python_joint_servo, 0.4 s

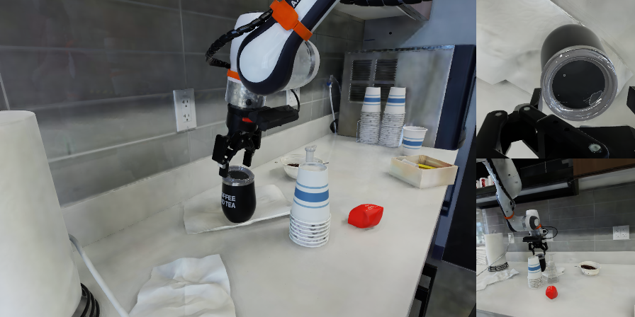R joints 9 16 6 -124 -2 150 2, 595 156 134, 18 5 -98, -24 97 0, 88. Camera 86 534 373, 76 -58 -31, -61 -79 -2
arm.servo_j([0.159, 0.273, 0.098, -2.158, -0.039, 2.622, 0.042])
arm.gripper.move(0.088)

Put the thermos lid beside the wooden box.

arm.servo_j([0.148, 0.281, 0.102, -2.172, -0.038, 2.646, 0.011])
